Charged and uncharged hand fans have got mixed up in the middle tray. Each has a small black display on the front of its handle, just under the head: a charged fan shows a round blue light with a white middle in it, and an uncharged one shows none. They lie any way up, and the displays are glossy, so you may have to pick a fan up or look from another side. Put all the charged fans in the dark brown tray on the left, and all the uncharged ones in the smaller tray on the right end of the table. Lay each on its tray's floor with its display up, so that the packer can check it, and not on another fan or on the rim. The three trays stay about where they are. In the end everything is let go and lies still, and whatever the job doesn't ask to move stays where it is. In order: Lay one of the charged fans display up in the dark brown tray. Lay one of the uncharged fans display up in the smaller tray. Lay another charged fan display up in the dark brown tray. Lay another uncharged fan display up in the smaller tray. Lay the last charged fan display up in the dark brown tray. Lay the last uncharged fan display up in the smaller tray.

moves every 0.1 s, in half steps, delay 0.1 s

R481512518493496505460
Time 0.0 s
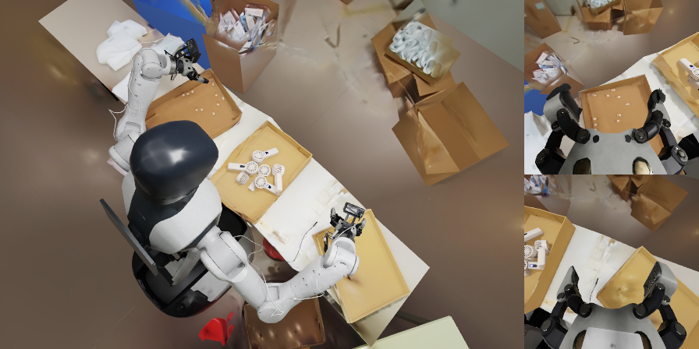C574 R585797299531559574592500461121e507796215 L435788459578555530534502406120e355798385

R462522537487492509460
R450526547484488509460e525452477
R452524546484488509469e530440474
R451532542481490511481
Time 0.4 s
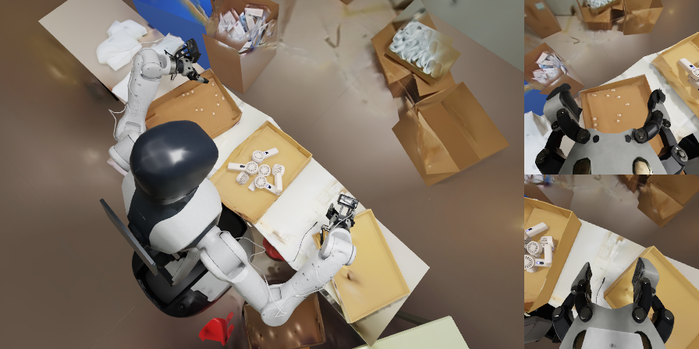C574 R578801306524566571594502466070e511791214 L435788459578555530534502406120e355798385

R451530545483490510493
R452526546484488509500e538448505
R452524546484488509500e541450513
R454526542481490508500
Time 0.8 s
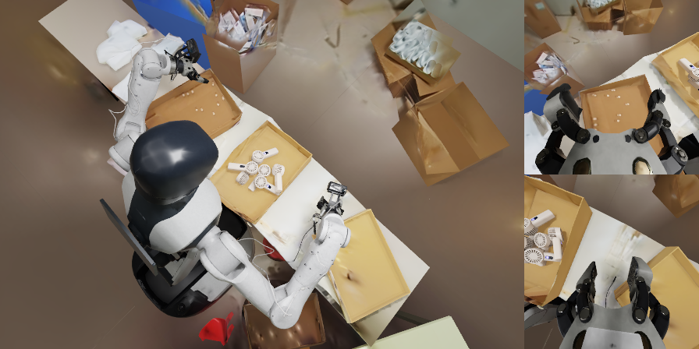C574 R568807316514576564596506472058e517783214 L435788459578555530534502406120e355798385

R452524546483490510500
R454520549487488509500
R457520550487490509500e530502552
R456522548485490510500e530494552
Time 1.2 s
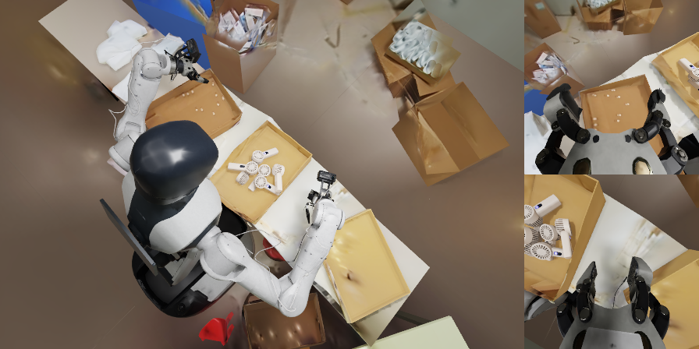C574 R558813324504584554597510478058e523783224 L435788459578555530534502406120e355798385

R455522547485490510500
R454522549485490510500
R454524549484490509500
R454524549485490510500e524484559
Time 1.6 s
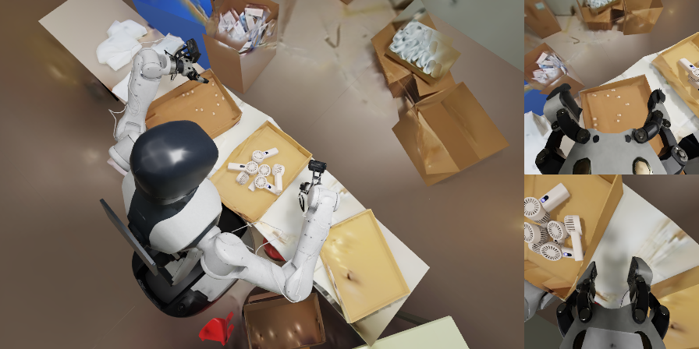C574 R549818333493590544597515484058e528784236 L435788459578555530534502406120e355798385

R456524546484490509500e526470555
R456524546484490509500
R455524547485490510500
R453524545485490510500
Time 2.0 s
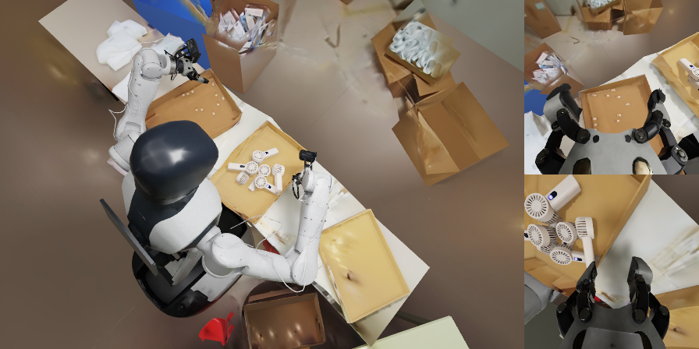C574 R539824343484593533597521488058e532781248 L435788459578555530534502406120e355798385

R455524544484490509500
R458522542484490509500e510470566
R464518535486492508500
R474514528489494505500
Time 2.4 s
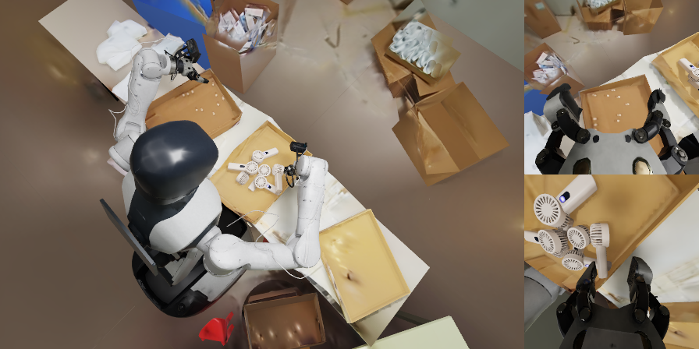C574 R531828350476594522596526492058e534777260 L435788459578555530534502406120e355798385

R484508516495498503500
R489506512497498502500
R486508515495496503500e505472524
R483508514495496503500e506466525
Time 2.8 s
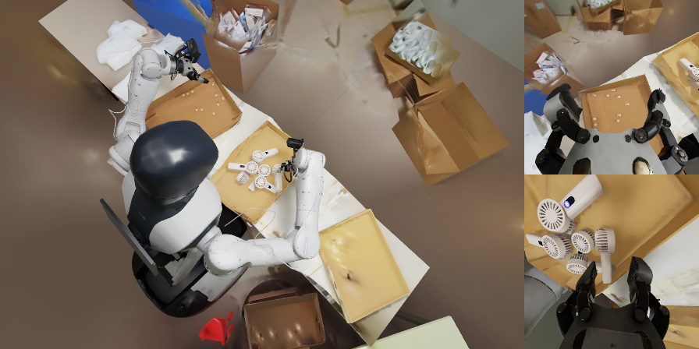C574 R526830355472595517595529494058e534775267 L435788459578555530534502406120e355798385

R494506509496498501500
R491504509496498501500
R487506509497498502500
R488506511497498502500e502472520
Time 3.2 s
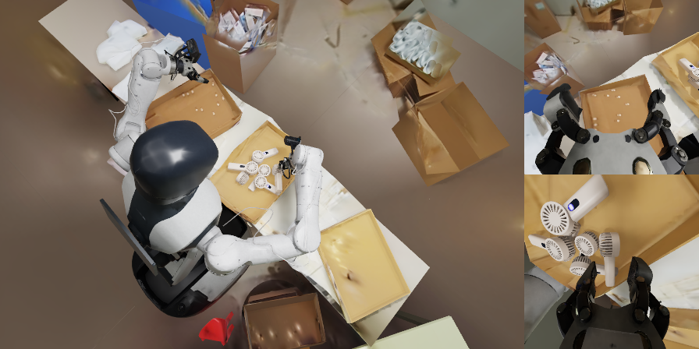C574 R525832357471595514595530494058e535771271 L435788459578555530534502406120e355798385

R490506510495498503500e504466519
hold
hold
hold
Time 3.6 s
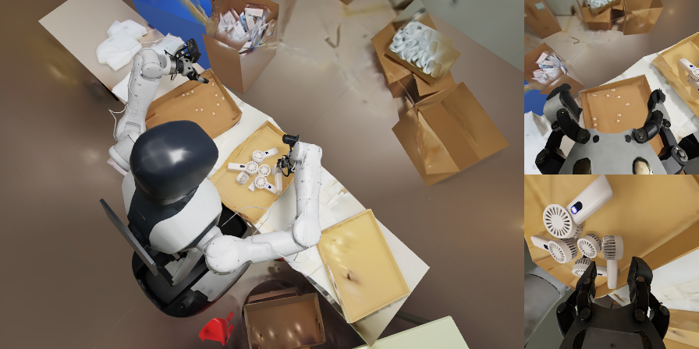C574 R523833359470595511595531495058e535767275 L435788459578555530534502406120e355798385

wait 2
R492512499
R482522498500502497500
R479542498
R483554497e499500506
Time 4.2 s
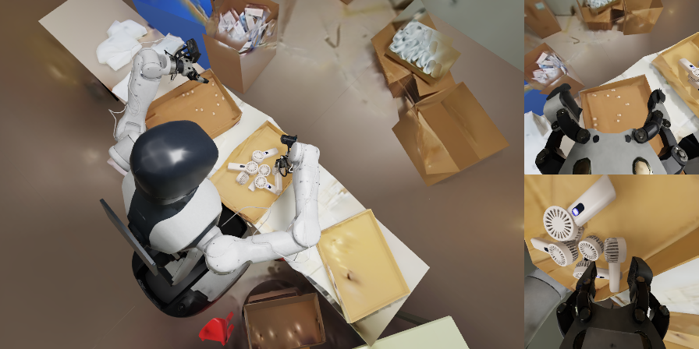C574 R520835359470595512595531494058e535768275 L435788459578555530534502406120e355798385

R485558496e497498510
R488552496
R488538501
R489532498
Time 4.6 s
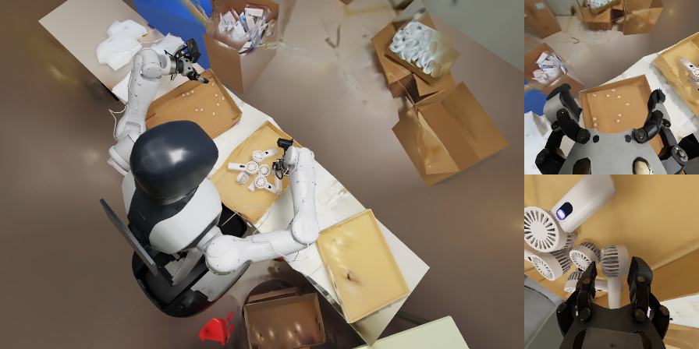C574 R517846359470595512595531494058e534769276 L435788459578555530534502406120e355798385

R497516500499498498472
R500508497499500498472
R502502499500500500482
R502502499500500500482
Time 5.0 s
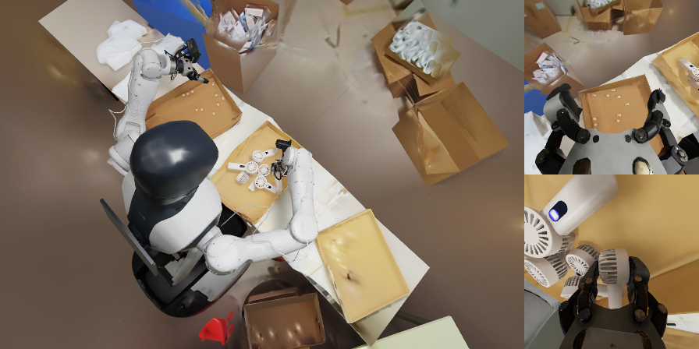C574 R516848359470595511595531494048e533770277 L435788459578555530534502406120e355798385

R502502499500500500482
R498476504
R497450510
R496414515e509448506
R498396511e511438502
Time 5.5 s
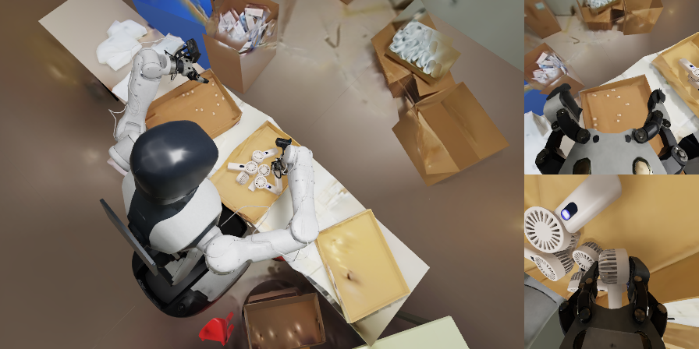C574 R515842360470595511595531494048e534767277 L435788459578555530534502406120e355798385

R503388505
R505390504
R503432505
R504476502
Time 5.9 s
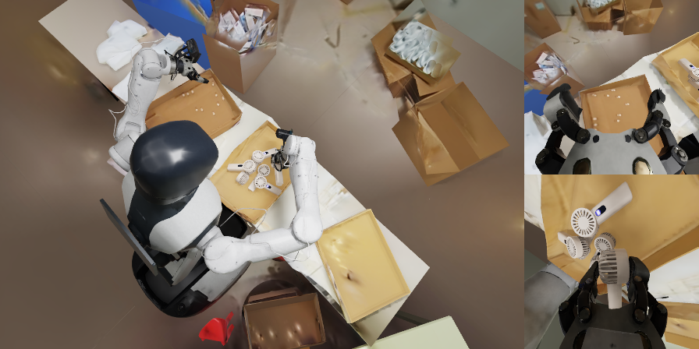C574 R515822361470595511595531495048e535757277 L435788459578555530534502406120e355798385

hold
Re500490500
Re500490500
hold
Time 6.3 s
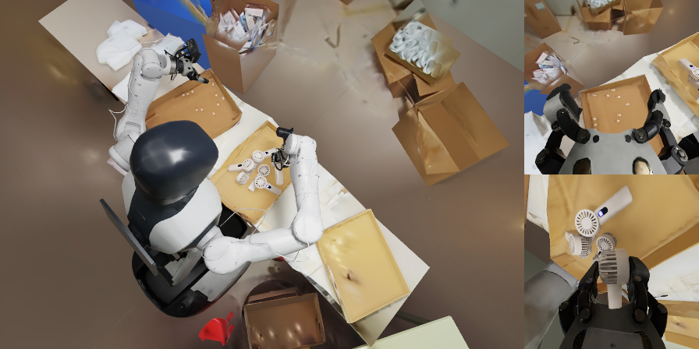C574 R515820361470595511595531494048e536756277 L435788459578555530534502406120e355798385

hold
hold
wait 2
R492500503504486492490 L515502482497506502460
R484502509509474481490 L526504464495512506460
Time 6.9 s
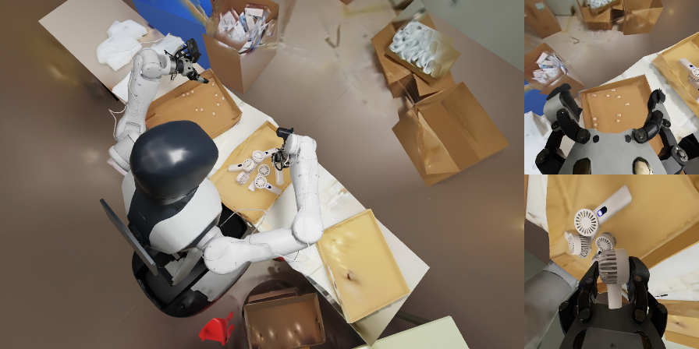C574 R516820361470595511595530494048e536755277 L435788459578555530534502406120e355798385

R480502509511468478490 L533504457493514507460e467464516
R479500508511466480490e497464510 L533502457493514507469e458454520
R481500508509468479490e497460510 L528512456495514511481
R483500507510470476490 L530510456494514509493
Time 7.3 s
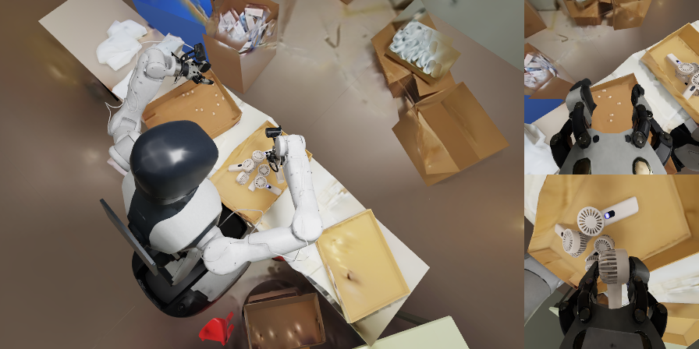C574 R512821363481597514597516519048e535751278 L442789450578560519525498403063e350792389

R483500510511468478490 L533506457493514507500e477456523
R481502508511468480490 L533502457493514507500e471444525
R481502508512468479490 L528512456493514510500
R480502509511468478490e494472509 L530510456493514507500
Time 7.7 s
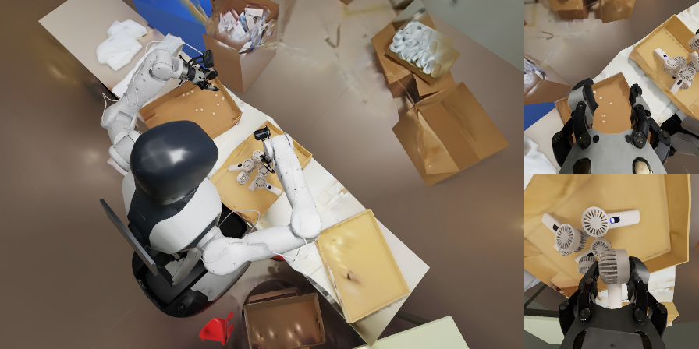C574 R508821365493598519591499541048e535747279 L449790441576565508515494401059e347784393

R480500509509468479490e493472510 L532504458495514506500e491450526
R484500509511466478490 L533502457495514506500e489440530
R483500510512468479490 L528508460495512511500
R479502508509468479490 L532506458494514509500
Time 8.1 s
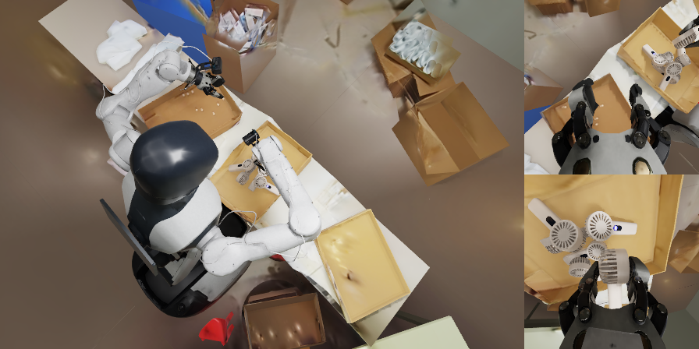C574 R504821367502596526578482560048e534743281 L455791433573569497506490401059e347776398

R480500509511468478490 L533502457493514507500
R480500509512468479490 L534502459492514506500e522476524
R479500508511468480490 L535502456493514505500e522474524
R480502509509468479490 L530504462496512508500
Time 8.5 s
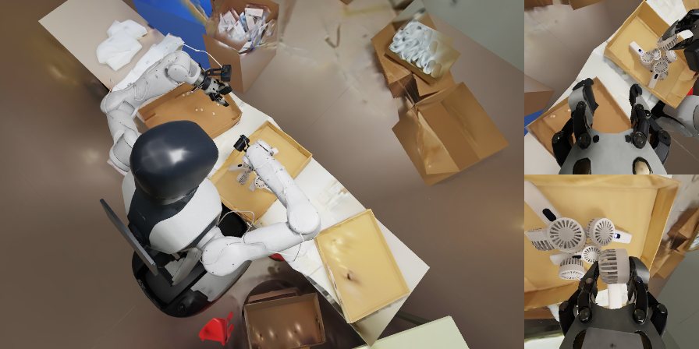C574 R500821369509593535558466574048e533741282 L462793423568572486496484401059e352774403

R480500509511468478490 L532502458493514507500
R480500509512468479490e500506503 L536500457492514506500e538492520
R480500509511468480490e500510503 L536500457492514506500e534484520
R477502509511468480490 L531502461495512506500
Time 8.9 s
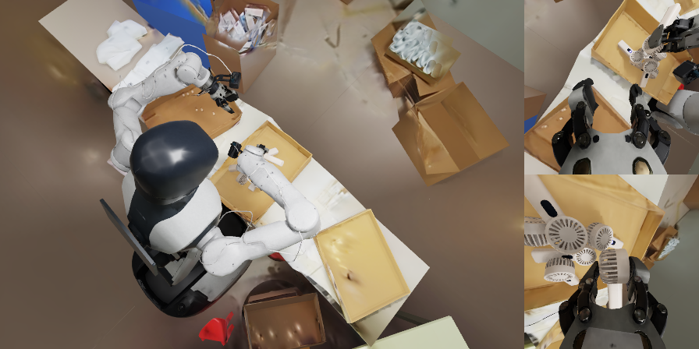C574 R496821371514588545534453581048e532740283 L468794415562574476488479403059e360773406

R480502509512468479490 L533502460495512506500
R479502508511468480490 L533504457492514506500
R479502508509468479490 L535502456492514506500e543486516
R477500509511468478490 L533502457492514506500e539476517
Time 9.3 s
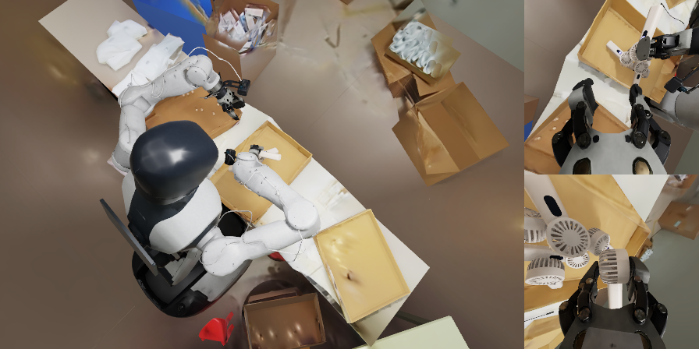C574 R492821373515582555507443582048e532740284 L475795406556576466480473406059e369774409

R477500509512468479490 L531502461495514506500
R480500509511468480490e501506502 L533504460493514507500
R481502508511468480490e501508502 L533504457493514507500
R479502508511468480490 L533502457493514507500e546478509
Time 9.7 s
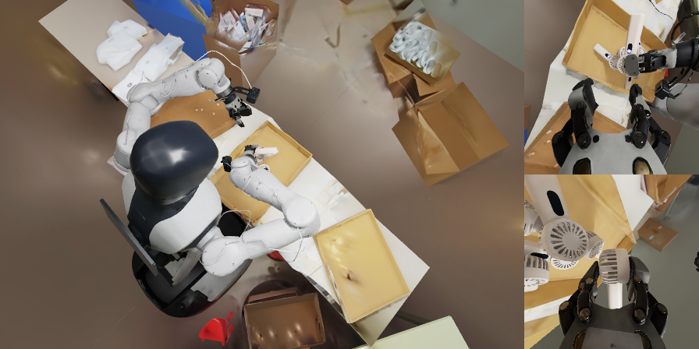C574 R488820375512575565479438575048e531740285 L481796397548577457472467410059e378772411

R488502504506482488490 L520500473495508503500e519466513
R489500505506484488490 L516502484500506503500
R486498508508480487490 L518504480498508504500
R485500506506480488490 L522502472495510503500
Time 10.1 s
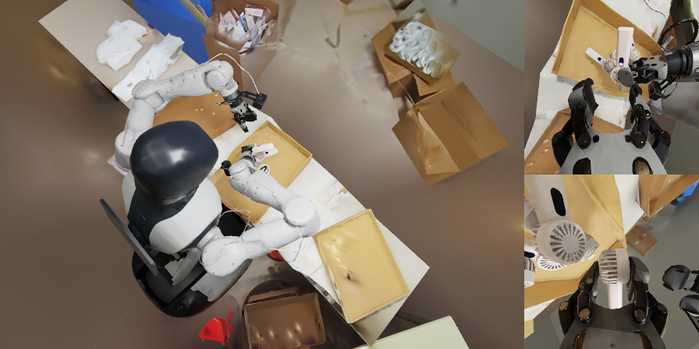C574 R485821376510571570464437569048e531740285 L485796392544577453468464412059e383769412

R493500505504490492490 L511500485497504502500e513470508
R495498503504492492490 L509500489498504501500e505462511
R492498506504488492490 L507502495501504504500
R491498504505488494490 L509500489
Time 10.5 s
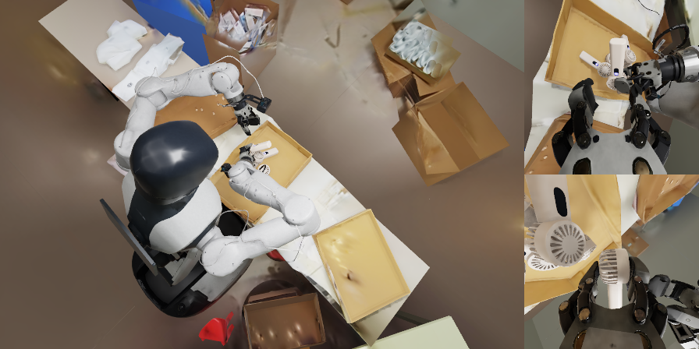C574 R483821376507568573453438562048e531739286 L488796388539576448464461415059e387765413

R493498505505490494490e502506499 L511500488498504501500
R493498505504492495490 L509500489498504501500e511472505
R493500505504492495490 L508500487497504502500e510464507
R493498505505492494490 L507502495
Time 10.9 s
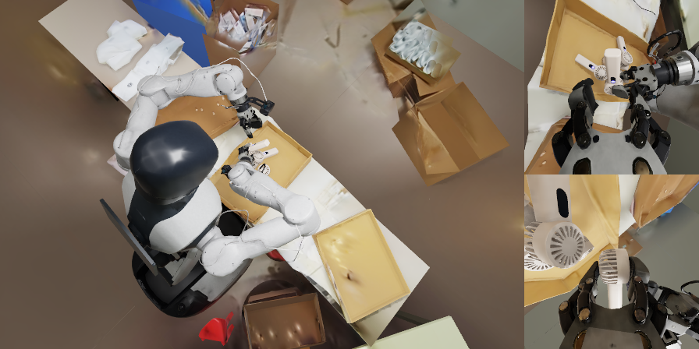C574 R482821377504566575446438557048e531739286 L490796385537575446463458417059e390763414

R495500503502494496490 L504502499
R497498502
R498496504
R500496503
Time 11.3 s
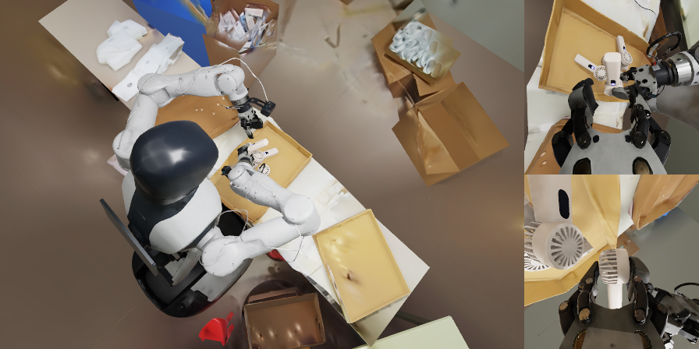C574 R481821377503565576444439555048e531738286 L491797384536576445463458417059e391760414

R500496503
R500496503
R500498503
R500498503
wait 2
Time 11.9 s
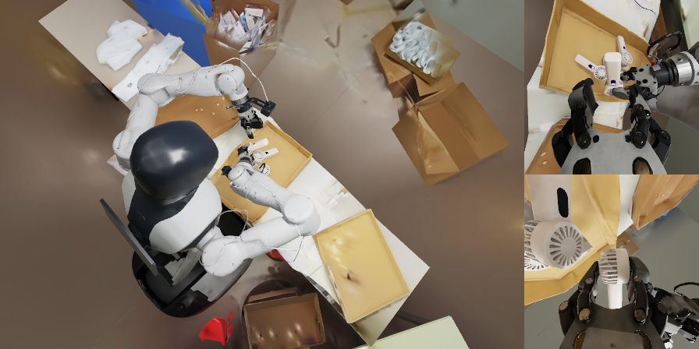C574 R481821377503565576443439555048e530738286 L491797384536576446463458417059e391760414

hold
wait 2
L507520483496502501500
L514538468491502501500
L516552460491500501500
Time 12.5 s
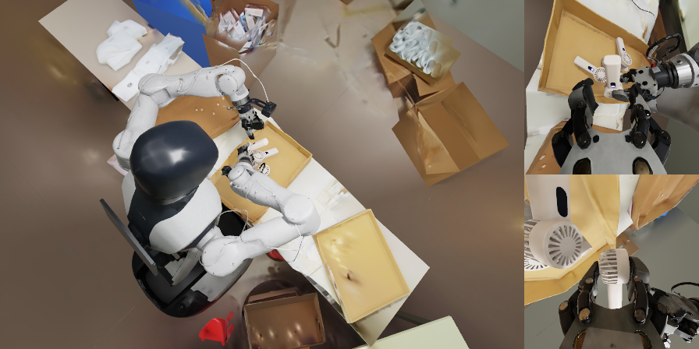C574 R481821377503565576443439555048e530738286 L492798382536574444462457418059e392761414

L515552462493500500500
L511542468e512504496
L510532473e512496499
L505516489501500502460
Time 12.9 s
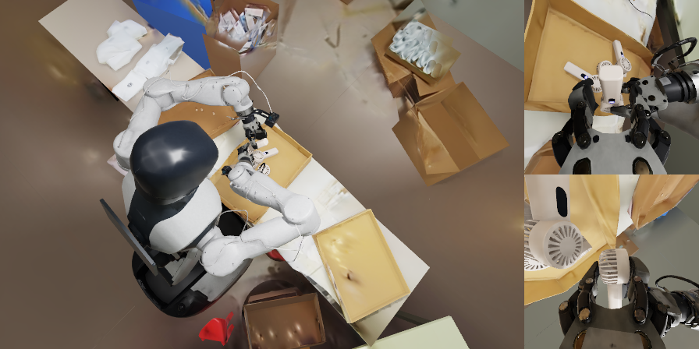C574 R481821377503565576443439555048e530738286 L495807376536572441462453420059e394765413

L500504497501500502460
L501500502500500500471
L499498498500500500483
L499498498500500500483
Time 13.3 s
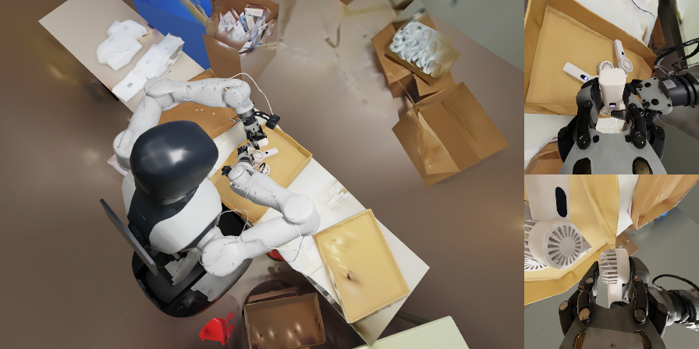C574 R481821377503565576443439555048e530738286 L496809375536572441462454420035e395764413

L499498498500500500483
R500500500500500500526
R500500500500500500526
R500500500500500500519
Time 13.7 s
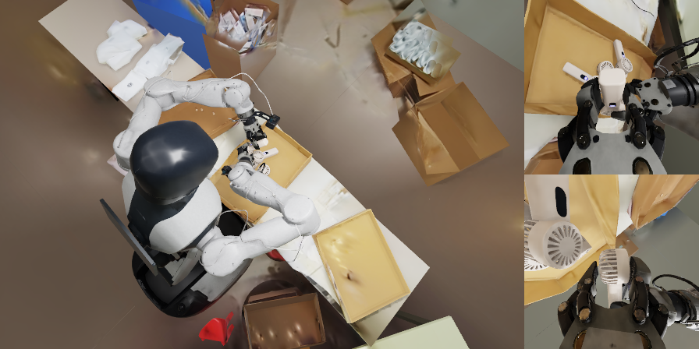C574 R481821377503565576443439554053e530738286 L496809375536572441462454420035e395764413

hold
hold
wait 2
R497486482 L495518521500498503490
R496474466 L488536542
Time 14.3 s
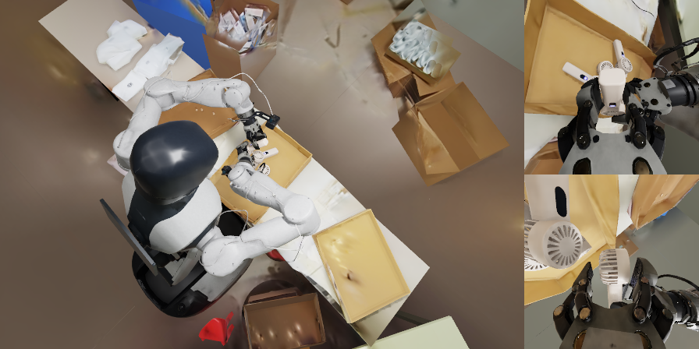C574 R481820377503565576443439554072e531738286 L496809375536573441462454420035e395764413

R492478461495504503500 L466542549504492512490
R489484466491508504500 L448538541508486521490
R488492476485510506500 L439526531508486521490
R487498485480514509500 L435520526508488521490
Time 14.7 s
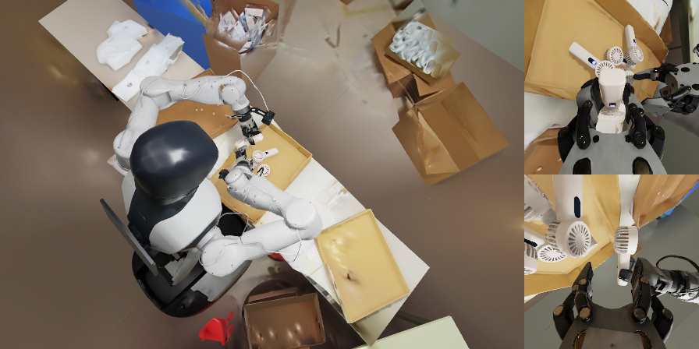C574 R480817370505569573447441560072e531736283 L488816384532578446472453416035e390764413

R487500492480516509474 L433516523509488520490
R485500493481514511474 L434512517509486520490
R487504492478514511484e494504516 L431512517508486521490
R488504494478516511500 L431512517508488521490e458470503
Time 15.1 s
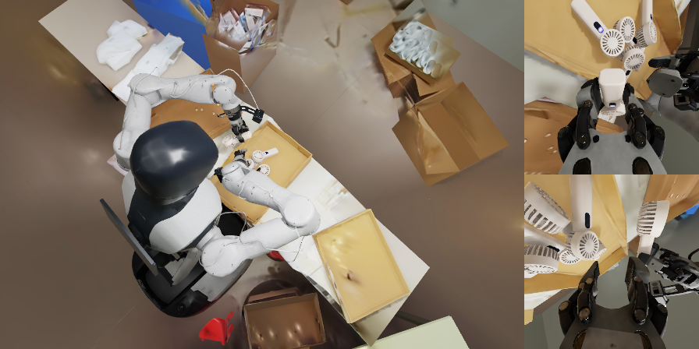C574 R478818367507578562457446573049e530734285 L476818388526584453487455412035e382761414

R485506496481516511500 L431512520509488520490e460466502
R487508495480514509500 L431512520509488520490
R487508495478514511500 L431512520508486521490
R488508496478516511500 L432512518508486521490
